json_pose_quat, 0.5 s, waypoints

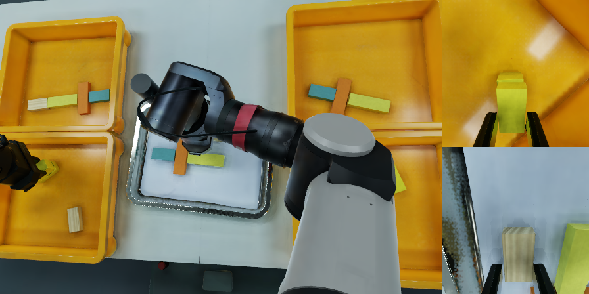R 308 -47 22, 0 0 -100, -100 8 0, 29. L 216 377 49, 0 0 -100, 80 60 0, 28. Camera 154 -198 720, 17 16 -97, 3 -99 -15
{"right": {"position": [0.308, -0.047, 0.022], "rotation": [0.001, -0.680, 0.733, 0.001], "gripper": 0.029}, "left": {"position": [0.216, 0.377, 0.049], "rotation": [0.002, -0.446, -0.895, -0.001], "gripper": 0.028}}

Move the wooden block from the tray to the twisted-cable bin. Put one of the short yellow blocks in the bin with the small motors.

{"right": {"position": [0.309, -0.056, 0.061], "rotation": [-0.001, -0.676, 0.737, 0.001], "gripper": 0.000}, "left": {"position": [0.217, 0.377, 0.070], "rotation": [0.001, -0.463, -0.886, -0.001], "gripper": 0.000}}
